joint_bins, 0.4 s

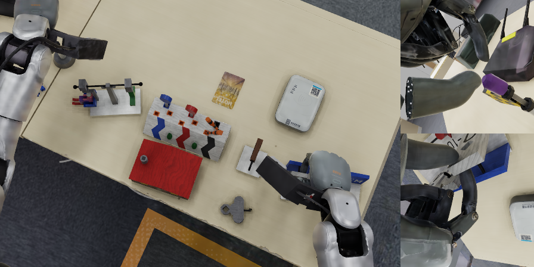R joints -31 -6 36 -74 50 31 18, 451 -92 89, -24 14 -96, 83 54 -13, 3, tips -22 156 33, -9 159 81, -19 121 31, -40 123 35, -59 115 34. L joints -30 29 2 -77 -62 -52 24, 473 534 161, -14 31 -94, -89 -45 -1, 19, tips 45 -121 84, 40 -148 118, 16 -111 61, -1 -116 67, -23 -112 66. Camera 140 -5 1228, 25 13 -96, 47 -88 0

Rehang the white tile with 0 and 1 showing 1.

137 123 131 120 135 110 124 0 128 128 128 128 128 128 128 128 128 128 128 128 128 128 128 128 128 128 128 128 128 128 69 128 128 128 128 128 128 128 128 128 128 128 128 128 128 128
